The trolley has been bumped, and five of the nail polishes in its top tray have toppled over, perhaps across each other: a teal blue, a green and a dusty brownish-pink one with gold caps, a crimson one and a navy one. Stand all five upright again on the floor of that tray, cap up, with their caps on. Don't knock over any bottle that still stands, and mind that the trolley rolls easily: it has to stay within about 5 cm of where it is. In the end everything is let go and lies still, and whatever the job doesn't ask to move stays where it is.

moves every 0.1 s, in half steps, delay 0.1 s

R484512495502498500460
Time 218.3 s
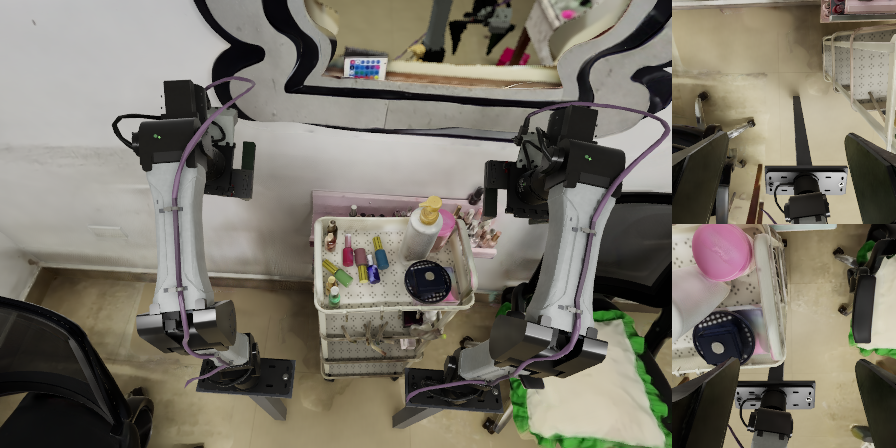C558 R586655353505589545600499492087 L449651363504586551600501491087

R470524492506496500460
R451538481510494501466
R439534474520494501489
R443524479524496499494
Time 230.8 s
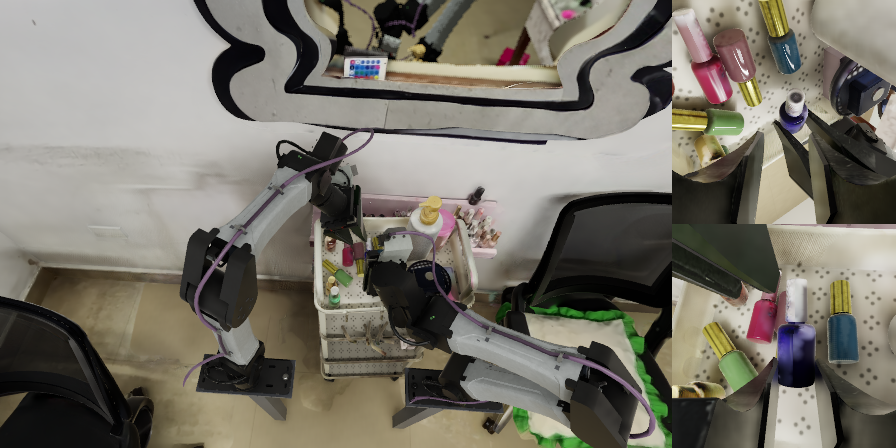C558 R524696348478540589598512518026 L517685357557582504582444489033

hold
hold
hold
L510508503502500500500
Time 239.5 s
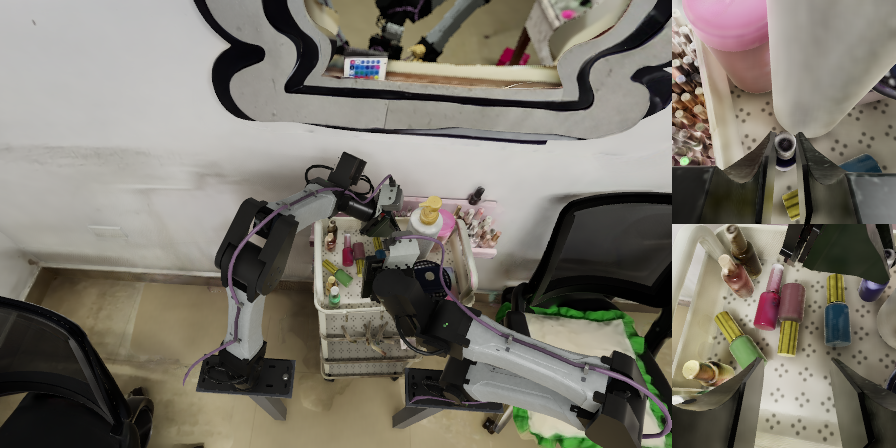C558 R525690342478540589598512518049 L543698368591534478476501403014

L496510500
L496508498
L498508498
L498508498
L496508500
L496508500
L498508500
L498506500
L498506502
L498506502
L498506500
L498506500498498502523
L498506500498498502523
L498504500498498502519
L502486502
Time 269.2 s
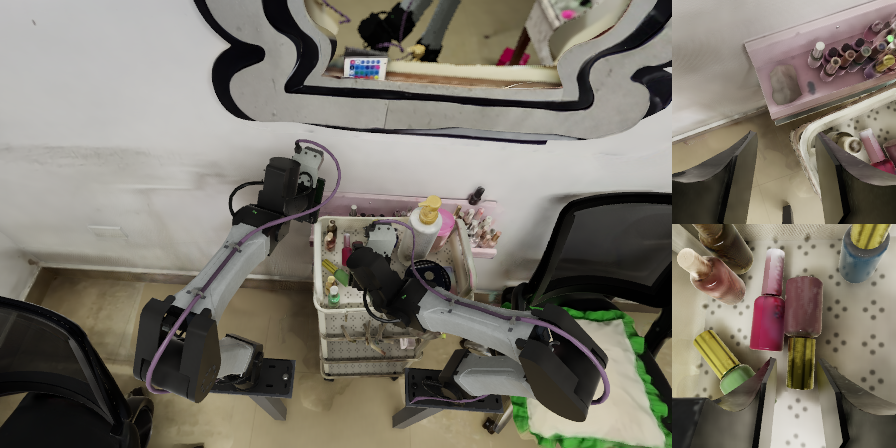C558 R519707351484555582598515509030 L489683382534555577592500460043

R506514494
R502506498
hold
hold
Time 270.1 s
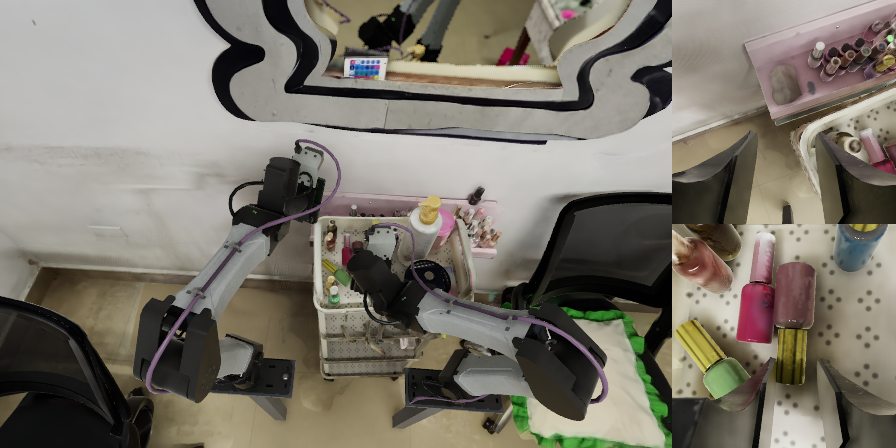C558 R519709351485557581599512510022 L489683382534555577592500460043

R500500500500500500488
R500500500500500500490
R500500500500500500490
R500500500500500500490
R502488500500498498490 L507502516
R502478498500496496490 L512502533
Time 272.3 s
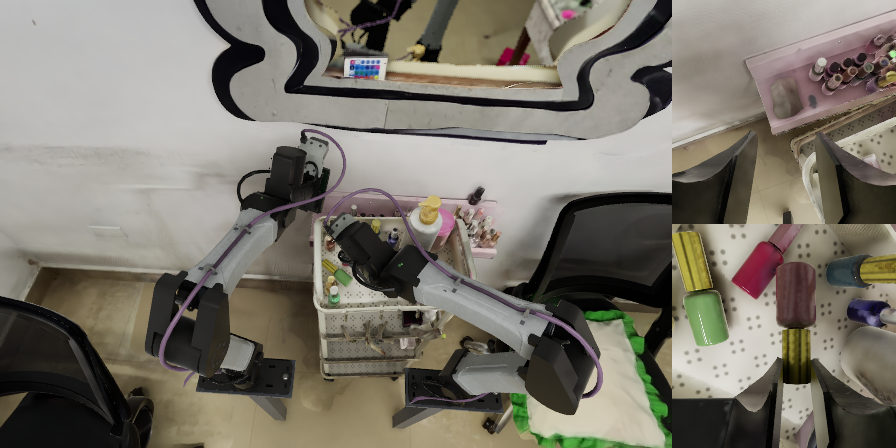C558 R524696348488577563566459563020 L491683389534555577592500460043

R514480469487458453490
R514480469487458453490
R516478469487458453490
R520478469487458453490
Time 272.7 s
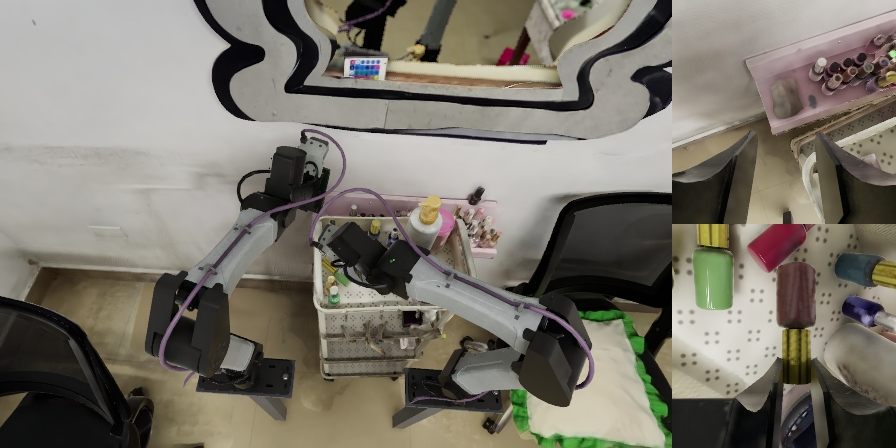C558 R525695345493582556543451576020 L491683389534555577592500460043

R522478469487458453490
R522478469487458453490
R524478469487458451490
R524478471487458451490
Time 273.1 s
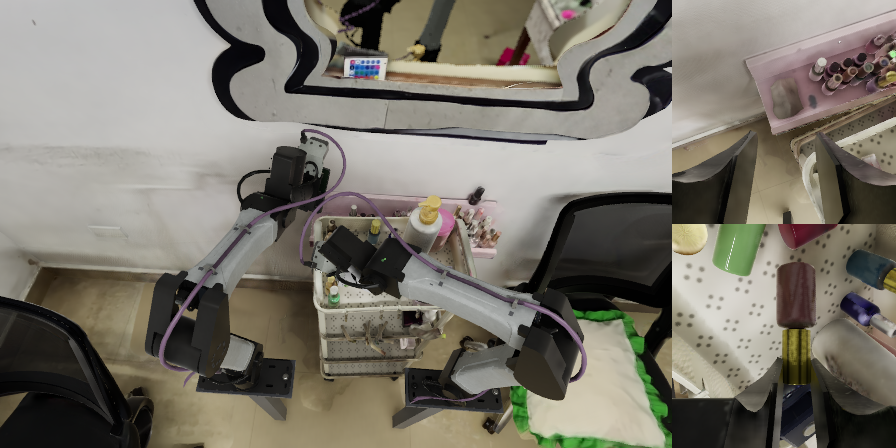C558 R526694342498586550517450585020 L491683389534555577592500460043

R526476471487460451490
R530476474487460449490
R532474474489460449490
R533474476489458449490
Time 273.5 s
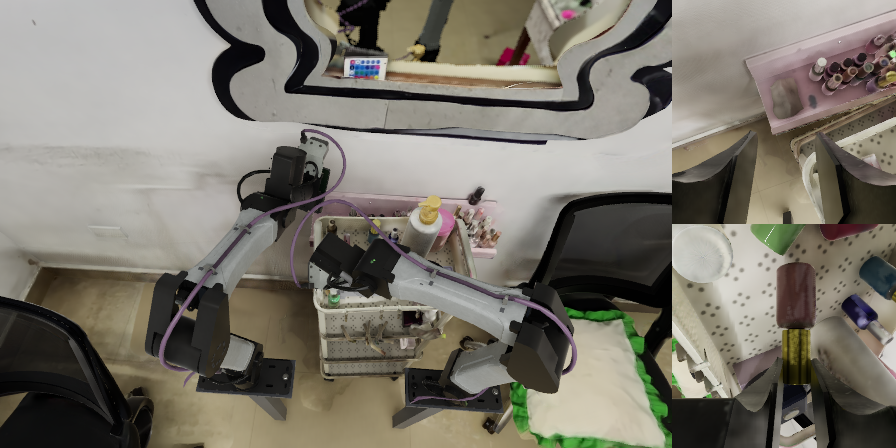C558 R526694338505589545491456589020 L491683389534555577592500460043

R533474478491458447490
R535472482491460447490
R533472484491460445490
R535472486491460445490
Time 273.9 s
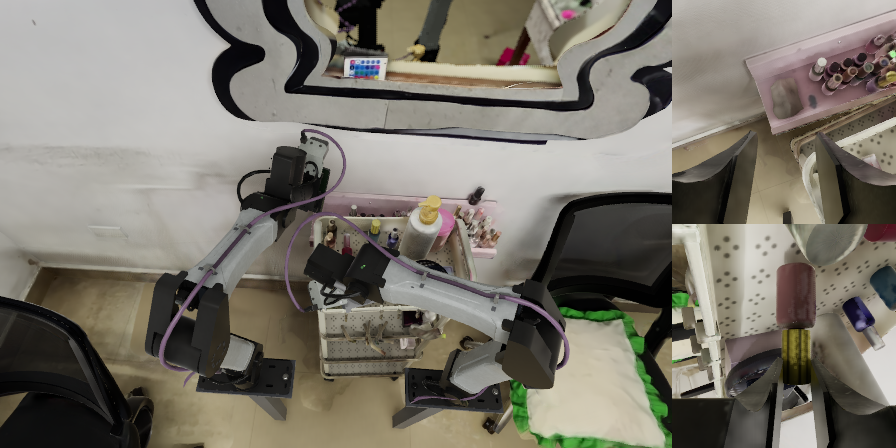C558 R528694336514590542466465587020 L491683389534555577592500460043

R535472488493462445490
R535474488493462447490
R535474492493466449490
R534476494493468451490
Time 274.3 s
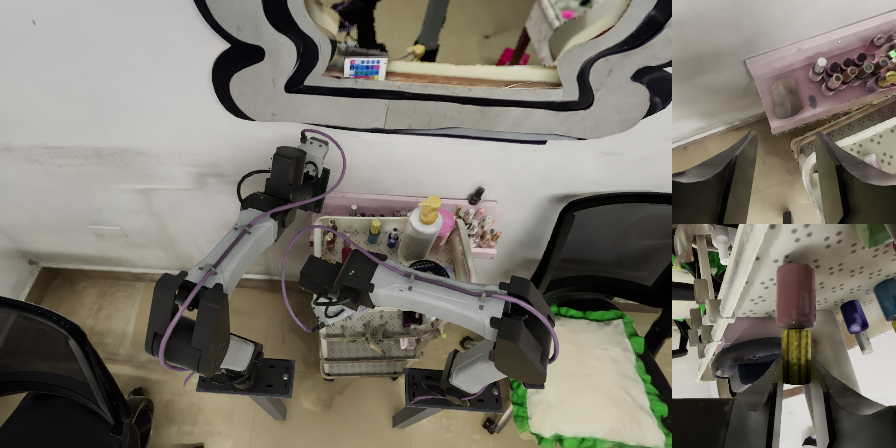C558 R529694334522588541446476580020 L491683389534555577592500460043

R534478494495472454490
R532478494495472456490
R532482494497476458490
R534486494497478458490
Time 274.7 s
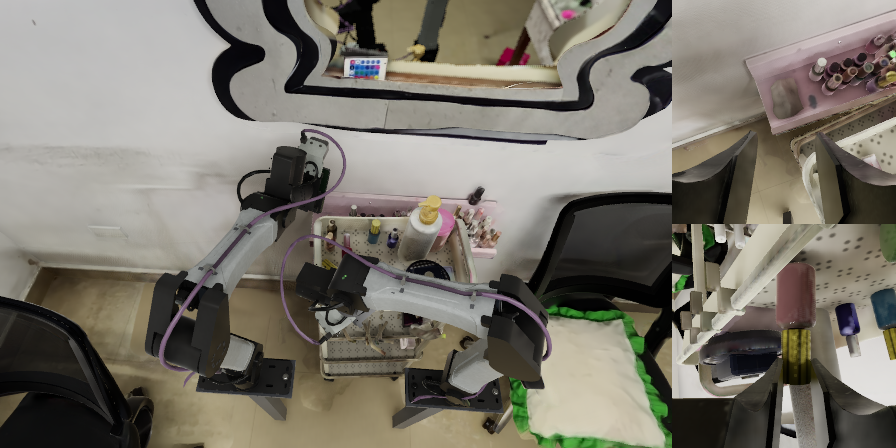C558 R529694334527587542434485574020 L491683389534555577592500460043

R536492494496484462490
R536496494498488466490
R534498494498490472490
R532496494500492474490
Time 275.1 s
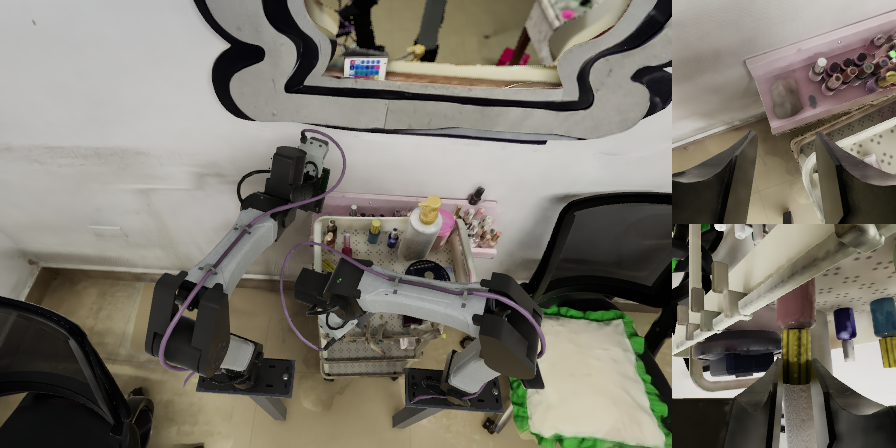C558 R530696334531585542430491571020 L491683389534555577592500460043

R529500492499494478490
R525506491499496480490
R523506489497496482490
R521506489495496484490
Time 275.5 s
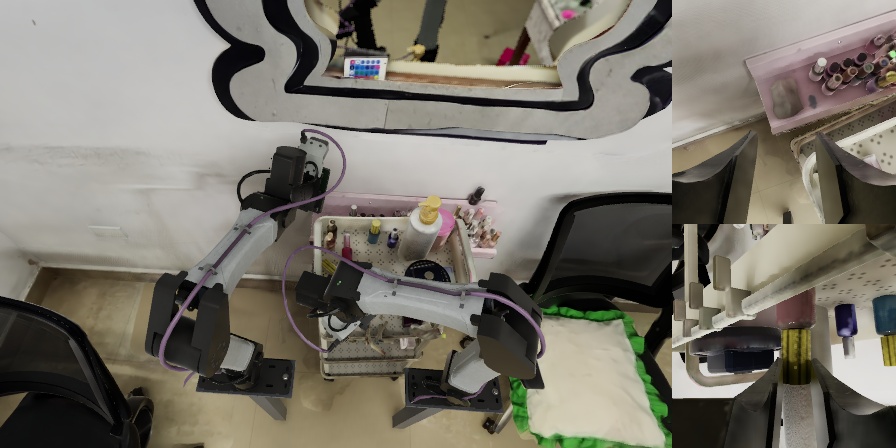C558 R531696335534583545428491569020 L491683389534555577592500460043

R519506489495498486490
R519506487493498486490
R519506487493498486490
R519506487493498486490
R517504487493498488490
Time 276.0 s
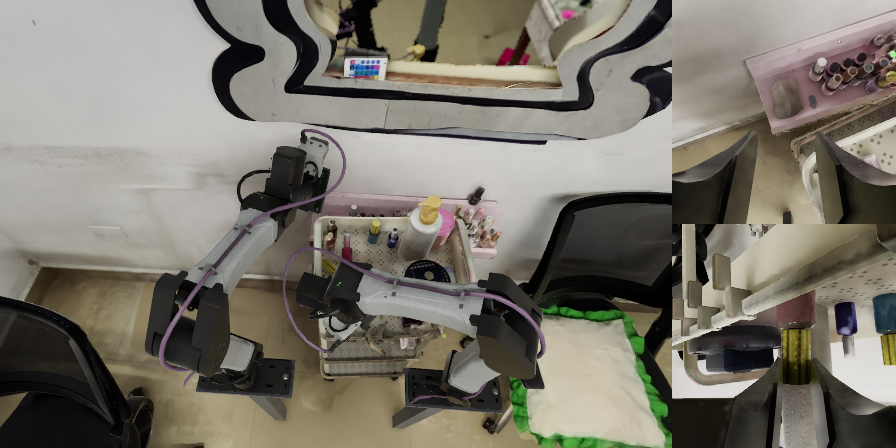C558 R532696335534582546428492569020 L491683389534555577592500460043

R517504487493500488490
R517504489493500488490
R517504489493500490490
R517504489493500490490
R517504487493500490490
R517504487493500490533
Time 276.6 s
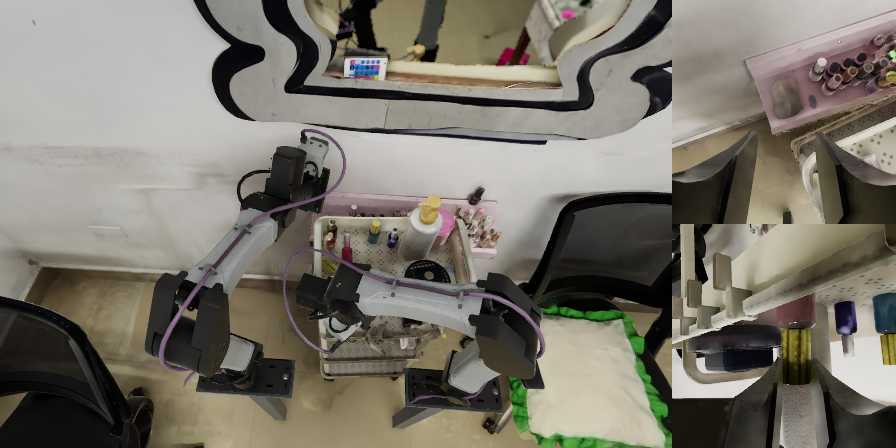C558 R532696335535582546427492568020 L491683389534555577592500460043

R517504487493500490533
R515500491495500490525
R508490494498500494500
R508488496
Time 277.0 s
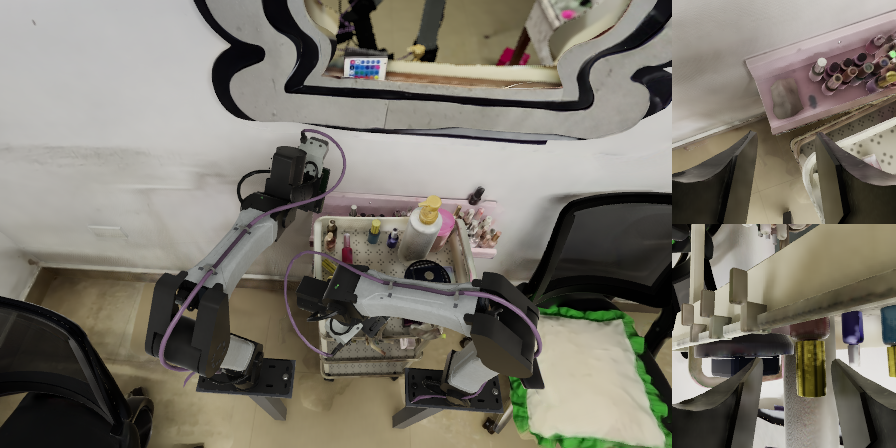C558 R533698334537582543428497569052 L491683389534555577592500460043

R506488498
R502490500
R496480498502502502500 L482500505
R492470496502504506500 L461500512
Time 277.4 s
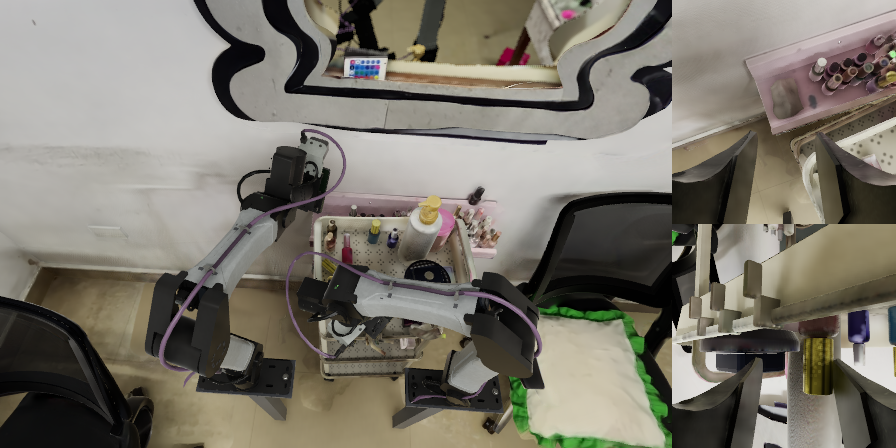C558 R534697333539582542427500569052 L491683389533555577592500460043

R488466495501508514500 L451500515
R488468493501514520500 L455500513
R488472493500522530500 L480500505498508498500
R488472493502526536500 L498500500498508498500
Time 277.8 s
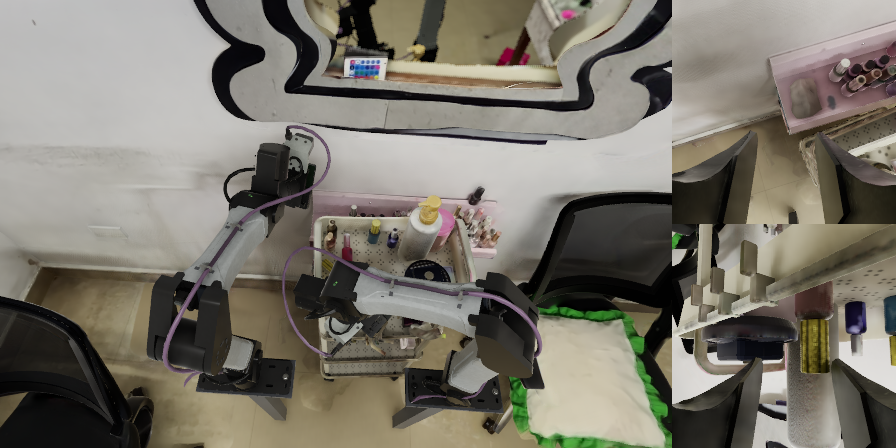C558 R532694332537584540429497571052 L482683392530554579593501464043

R486474495499532544500 L508500498498508498500
R486476497499536548500 L510500499498508498500
R484482501497540550488 L508500498498506498500
R478486503497542550488 L508500498498506498500
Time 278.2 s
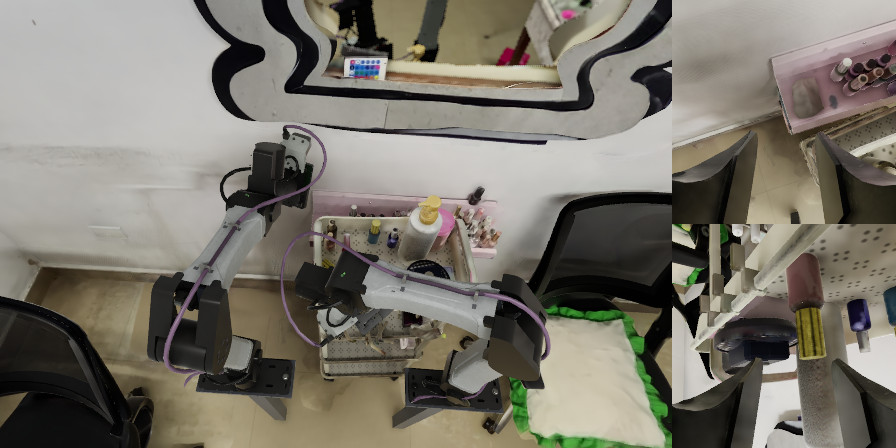C558 R531691331528590535441487580048 L482683392532554578593500462043

R472488506495542552492 L506500498
R465490510497544554500
R461492514497544556500
R455492515497544556500
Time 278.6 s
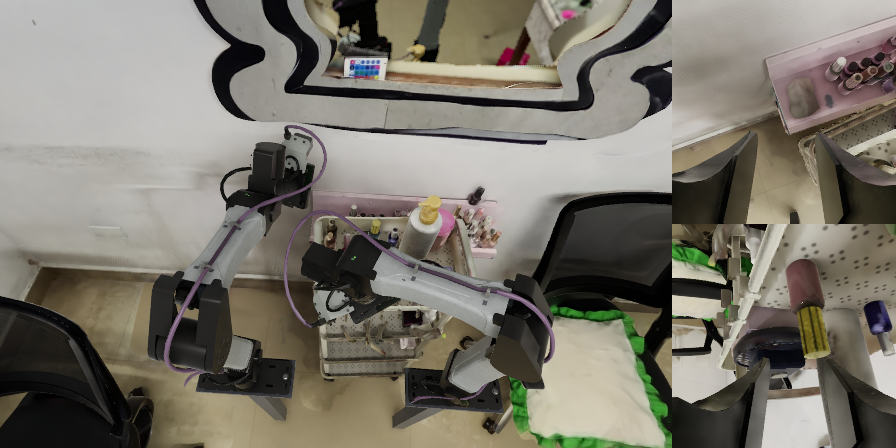C558 R530691331520595525460484590041 L483683392534554577592500460043

R451492519497546556500
R449492523497546556500 L498504498
R446494525497546556500 L498504498
R446494527497546554500 L498504498
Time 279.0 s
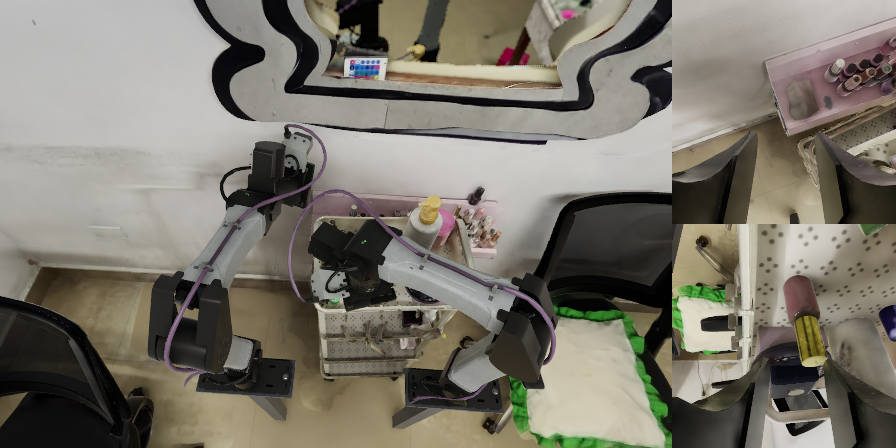C558 R528692332508598517483485597041 L483683392534554577592499460043

R444496531497546554500 L498504498
R442496535499548554500 L498504498
R442500535497548554500 L498504498
R440504532495548556500
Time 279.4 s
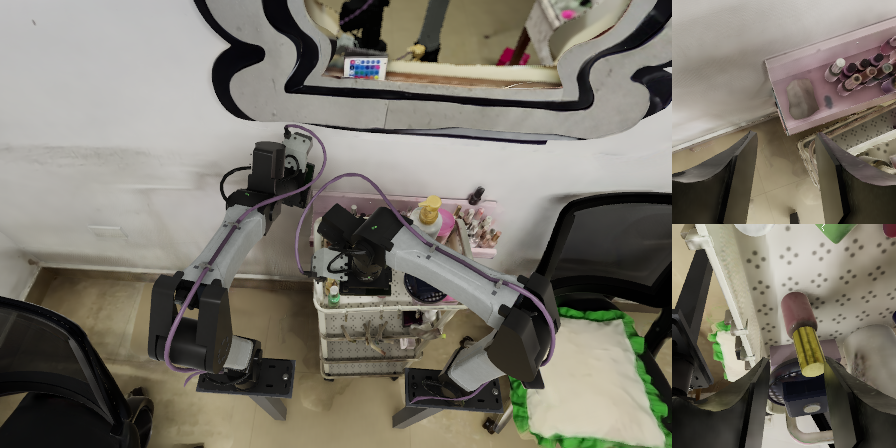C558 R526692334497599514506486599041 L483683392534554577592499460043

R438508530493546556500
R438512526491546558500
R443516523489544555500
R451520519485544553500
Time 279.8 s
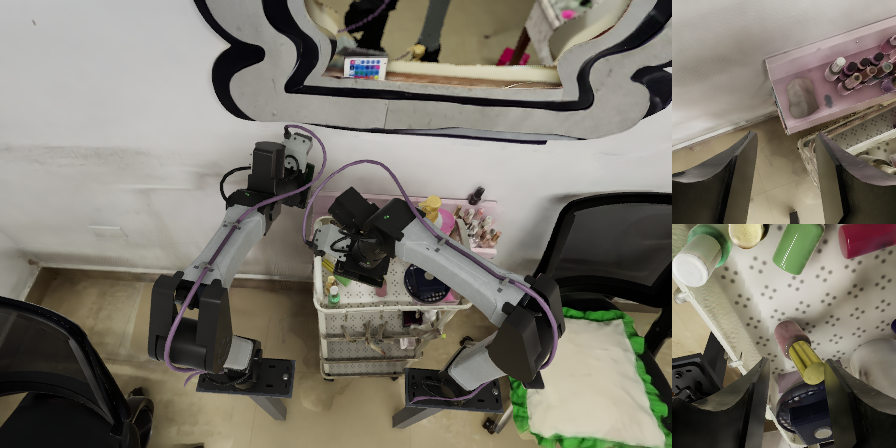C558 R521693339479597516530491595041 L483683392534554577592499460043

R459518516485544549500
R454506527491544552500
R448496539499542554500
R447488543505540554500
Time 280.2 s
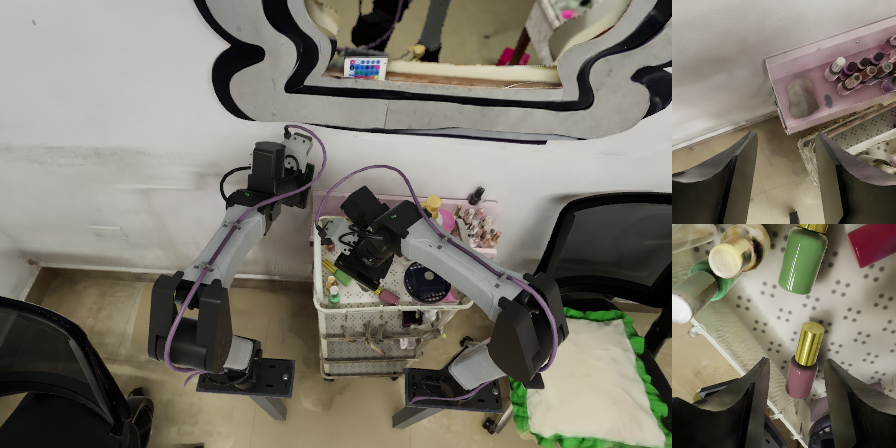C558 R520699338470595508550508586041 L483683392534554577592499460043

R451482541507532549500
R453478541509530545500
R453478543509528545500
R460478540512522539500
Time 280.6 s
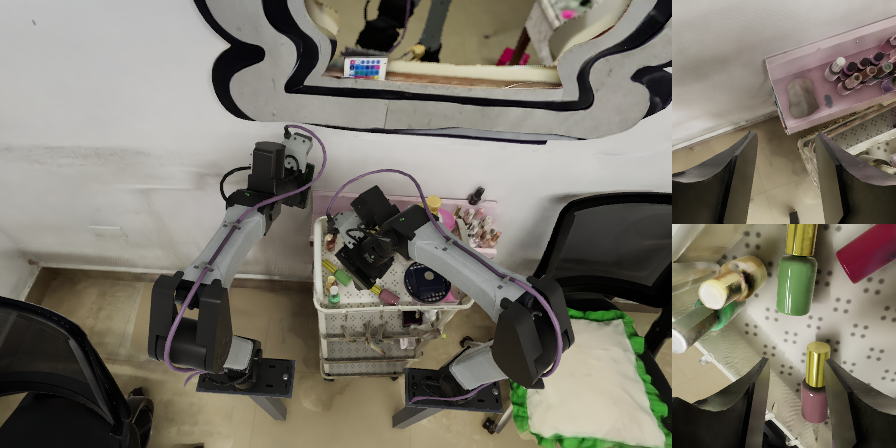C558 R517701339460591511560517578041 L483683392534554577592499460043

R464478538512518535500
R464476538514516533500
R468476536514512529500
R472474534515510525500
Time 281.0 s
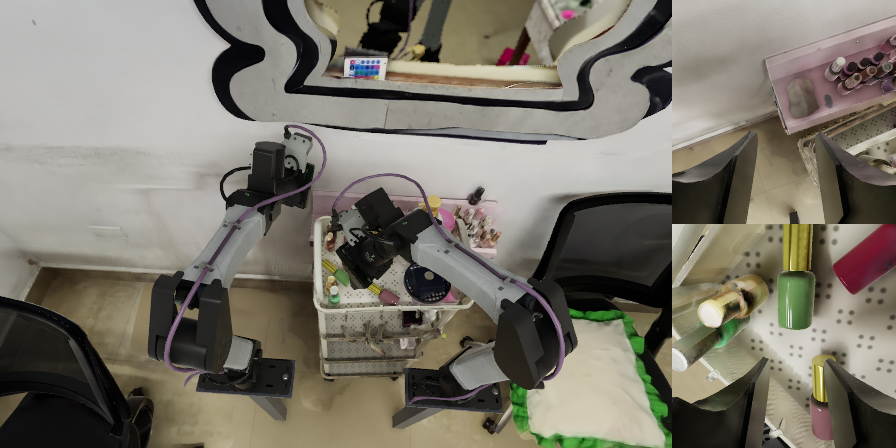C558 R516702340456589513565522573041 L483683392534554577592499460043

R474472535515506523500
R476472535515506523500
R478472533515504521500
R478472533515504521500
